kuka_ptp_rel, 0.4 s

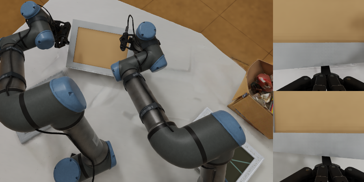R joints -50 -121 -81 -56 94 -55, 635 135 137, 11 17 -98, 99 8 13, 1. L joints -49 -114 -89 -67 77 126, 607 517 137, 14 -16 -98, -99 -7 -13, 1. Camera 125 -14 1148, 30 9 -95, 28 -96 0

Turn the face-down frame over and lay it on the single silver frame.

R: PTP_REL {A1 2.10, A2 5.52, A3 -10.53, A4 11.35, A5 -5.52, A6 1.38}
R: GRIP(0.3)
L: PTP_REL {A1 2.11, A2 5.08, A3 -9.02, A4 9.24, A5 -5.43, A6 2.74}
L: GRIP(0.5)
